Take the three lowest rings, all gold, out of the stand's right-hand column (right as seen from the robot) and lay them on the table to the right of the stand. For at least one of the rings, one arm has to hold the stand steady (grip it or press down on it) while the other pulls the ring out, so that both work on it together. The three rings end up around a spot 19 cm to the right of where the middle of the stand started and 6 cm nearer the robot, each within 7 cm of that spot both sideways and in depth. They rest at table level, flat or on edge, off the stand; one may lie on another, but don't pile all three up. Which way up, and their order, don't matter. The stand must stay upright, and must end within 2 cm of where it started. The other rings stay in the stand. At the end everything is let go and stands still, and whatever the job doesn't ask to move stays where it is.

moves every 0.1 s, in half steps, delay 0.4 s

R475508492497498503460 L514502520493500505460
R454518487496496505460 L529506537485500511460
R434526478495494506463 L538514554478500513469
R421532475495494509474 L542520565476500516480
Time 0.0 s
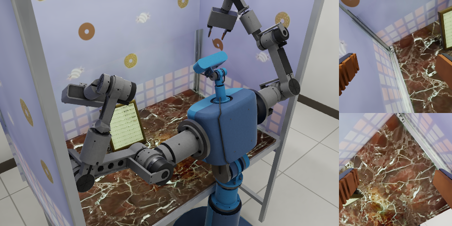C534 R561654659481595525598520499068 L415654492449561561586538534068

R410538470494492510495 L543536576472502521493
R401542465492490512500 L545548583469504521500
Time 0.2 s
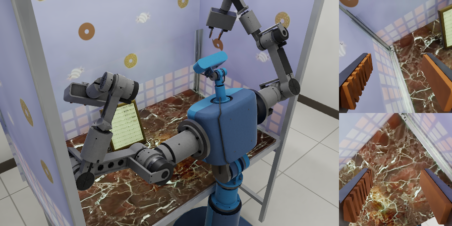C534 R558655658479595524598521499038 L417654495447562559585542532038

R396546461492492512500 L539558583472506521500
R397546460493492515500 L532566585473508522500
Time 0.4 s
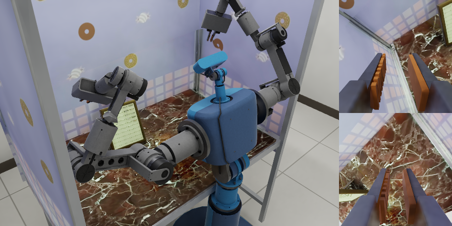C534 R550658655476595521597524501008 L421656501444564553583548529017

R397548457493490515500 L528570584475514520500
R397548460493492515500 L526572583477516517500
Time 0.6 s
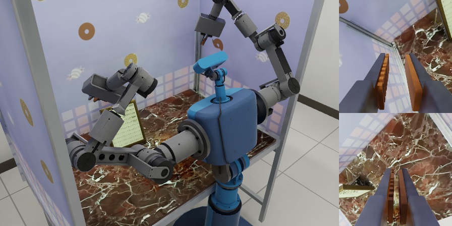C534 R540662651471594517596529503004 L426661510440565547579556522014

R397550457493492518500 L524576583481518516500
R399550456494492519500 L524578583484522515500
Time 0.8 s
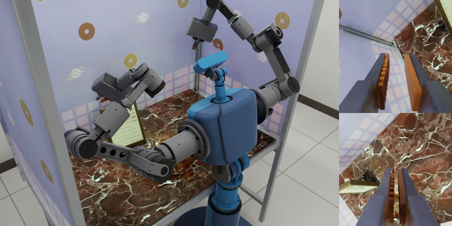C534 R528667646466593514594534505003 L430668519437565542575564514013

R399550458494492519500 L525578582486524514500
R400552457493492520500 L526578583487526512500
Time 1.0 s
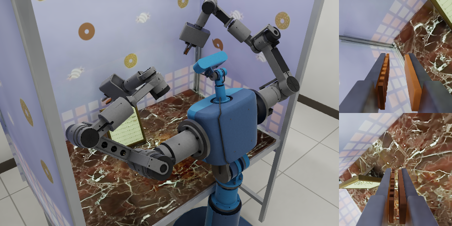C534 R517672642460591509592540506003 L433675529434564539571570504013

R400550454493494520500 L528576584490528512500
R398552453495494522500 L531576584491530511500
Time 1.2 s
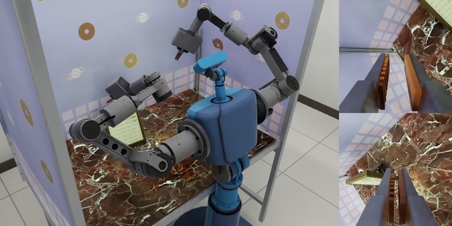C534 R505677637453588506588546508003 L436684538434563540567574494013

R398550453495494525500 L532576580495528509500
R401550455495494525500 L533570578499528510500
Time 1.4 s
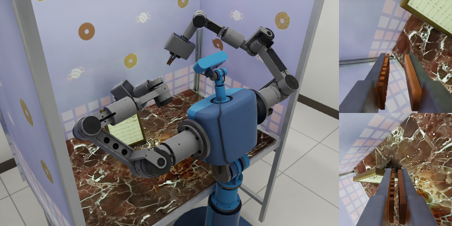C534 R494683632447584502584553509003 L438692547434562543563577485013

R409548456493494523500 L534570571498528512500
R416544457493494523500 L532564564501524511500
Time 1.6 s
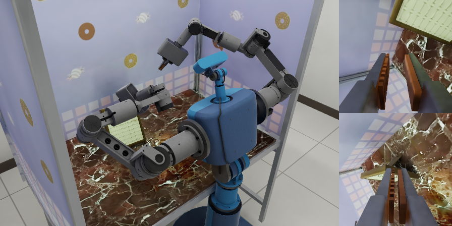C534 R483688627440580498579560509003 L441701556437561548557578475013

R426540463497496521500 L530556554501520511500
R435538465497496519500 L528552547501518511500
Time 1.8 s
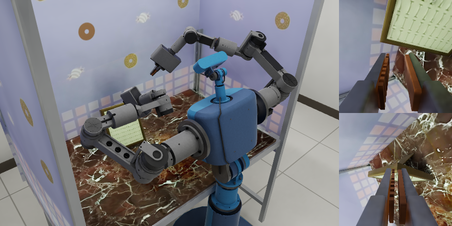C534 R472693622433574495573568509003 L445709565440560554551580469013

R444534470497498519500 L521548537502514513500
R451530471497498516500 L521542528502512513500
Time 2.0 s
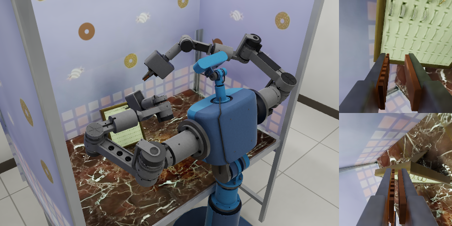C534 R462698617426567492567574508003 L448716573444557559545582463013

R461524478500498513500 L519536521501510511500
R470520480499498510500 L515530516501508511500
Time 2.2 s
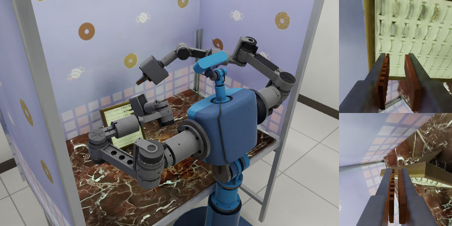C534 R454702613421561490560579508003 L452722578446555564538583460013

R485510490 L508516506500504506500
R496504499
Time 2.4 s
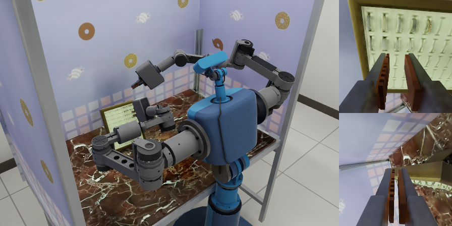C534 R448705609418555488555583507003 L454728582447552567532585459013

L500496500
L502496501
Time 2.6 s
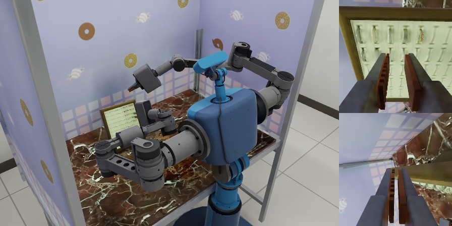C534 R445708607415552487551586507003 L456732584447550569527587458013

L499496502
hold
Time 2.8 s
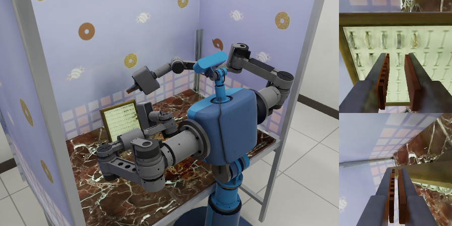C534 R443709606415551487550586507003 L456733585447549569526587458013

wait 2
R494512498 L500518503
R491526495 L499534504
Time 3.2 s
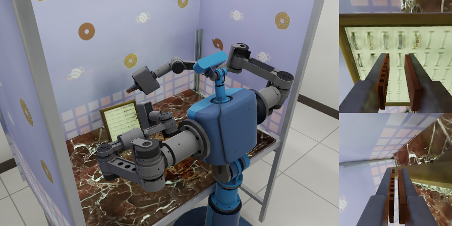C534 R443709606415551487550586507003 L457733585447549569526587458013

R493532496 L497542510
R496534499499502502500 L494540516
R498528499 L490530518503500500500
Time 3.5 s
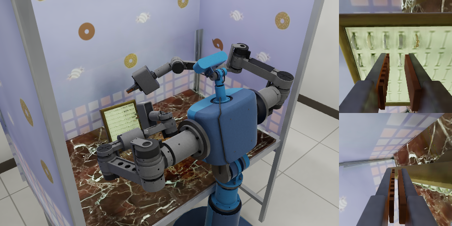C534 R443709606415550487550586507003 L456733585447549569526587458013

R498524499 L489520519
R498520499 L491512516
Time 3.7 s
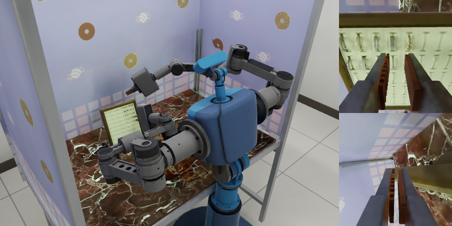C534 R442712605415550487550586508003 L456737586447549569526587458013

R500514500 L492508512
R502506501 L498504506
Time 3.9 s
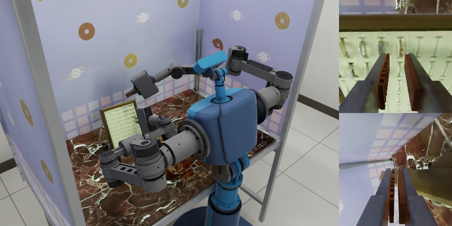C534 R442716606414550487549587506003 L455741588447549570526587458013

hold
hold
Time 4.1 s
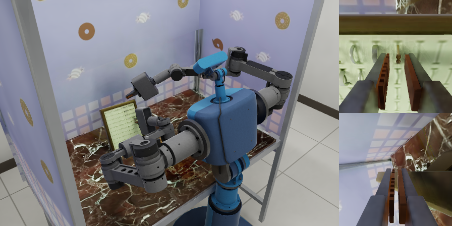C534 R441718606414550488549587506003 L454743589447548570526588459013

hold
R498502499
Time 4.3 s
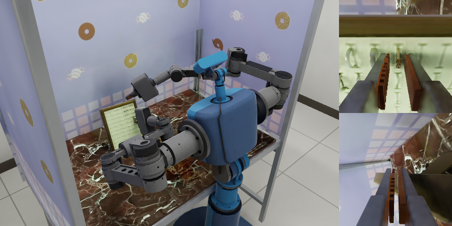C534 R441719606414550488549587506003 L453744591447548570526588459013

R500506500
R500508500
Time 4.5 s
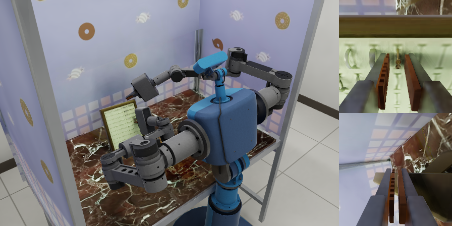C534 R442719606414550487549587507003 L453744591447548570526588459013

R499508502
R500506500
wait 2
